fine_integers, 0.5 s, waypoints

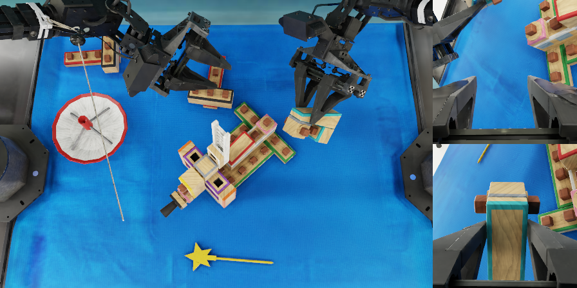R 91 -153 145, -76 36 -54, 65 49 -58, 31. L 149 11 168, -30 -84 -45, -42 54 -73, 43. Camera -174 -5 791, 30 2 -95, 2 -100 -2
9053,-15304,14498,-12279,-17672,1869,3101,14888,1096,16826,3182,-23052,12698,4257

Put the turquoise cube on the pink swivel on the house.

9218,-13159,16193,-9181,-16363,-949,0,14889,1096,16848,3168,-23048,12722,4386
